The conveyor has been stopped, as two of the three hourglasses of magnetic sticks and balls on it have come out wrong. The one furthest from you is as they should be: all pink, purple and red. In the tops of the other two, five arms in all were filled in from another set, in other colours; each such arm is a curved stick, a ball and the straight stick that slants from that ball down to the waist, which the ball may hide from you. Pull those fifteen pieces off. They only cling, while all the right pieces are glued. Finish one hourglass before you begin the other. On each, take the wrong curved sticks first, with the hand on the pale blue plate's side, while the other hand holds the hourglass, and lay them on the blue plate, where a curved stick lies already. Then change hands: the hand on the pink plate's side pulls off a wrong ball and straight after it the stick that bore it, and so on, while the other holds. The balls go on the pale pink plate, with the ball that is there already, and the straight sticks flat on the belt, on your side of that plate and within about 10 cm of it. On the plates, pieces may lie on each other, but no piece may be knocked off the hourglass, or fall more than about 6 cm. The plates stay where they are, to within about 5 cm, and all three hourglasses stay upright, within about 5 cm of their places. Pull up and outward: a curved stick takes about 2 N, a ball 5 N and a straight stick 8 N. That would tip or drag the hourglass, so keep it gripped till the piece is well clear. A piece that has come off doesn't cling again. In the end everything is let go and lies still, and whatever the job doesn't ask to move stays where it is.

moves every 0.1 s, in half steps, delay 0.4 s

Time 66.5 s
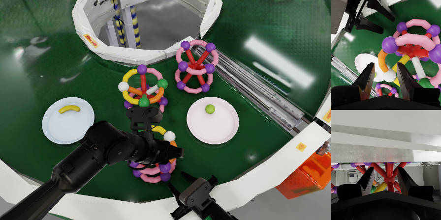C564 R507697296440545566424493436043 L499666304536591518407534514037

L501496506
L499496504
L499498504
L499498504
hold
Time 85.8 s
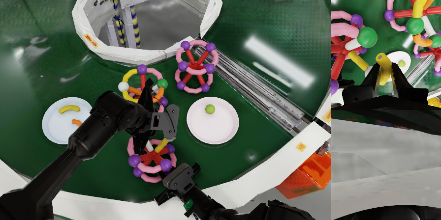C564 R495700307438542566424489436017 L494667328529590534513461591017

L484458546513482492490
L454450577516462488490
L429450596518448486490
L393490593511436489490
L368524584505430495490
R500500500498500500526 L354544568501428496490
R500500500498500500526 L350550555500430498490
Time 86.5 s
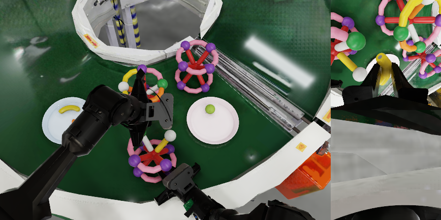C564 R495700307438542566424489436017 L489662335527587542500457590017

R500502500498500500521 L349550541500432498490
R504518497495500493500 L347552530502434500490
R513518490495500493500 L347558516500436502490
R518514484495500493500 L348566506500438502490
R528506473495500493500 L350572490499440504490
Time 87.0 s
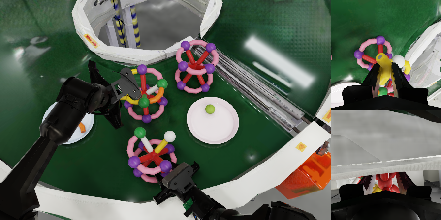C564 R494697307437539567425488435040 L461668348505587550455457579017

R537502465495500493500 L353576481497442504490
R545504462493502493500 L365578470497448504490
R547504462493502493500 L376580463495454505490
R540508469493502491500 L402580461493466505490
R536514474493502491500 L427580460491476505490
